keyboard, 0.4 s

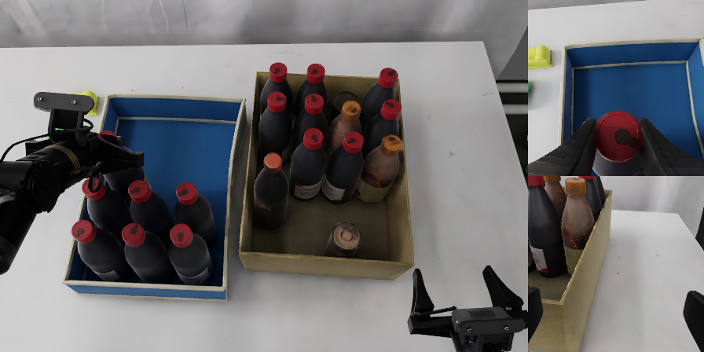R 290 699 190, -4 26 97, 100 -2 5, 100. L -238 631 382, 12 71 69, 99 -3 -14, 30. Camera 865, 1 89 46, 100 -1 0

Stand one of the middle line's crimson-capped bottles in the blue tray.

L> a8 f19 s1 q1 x30
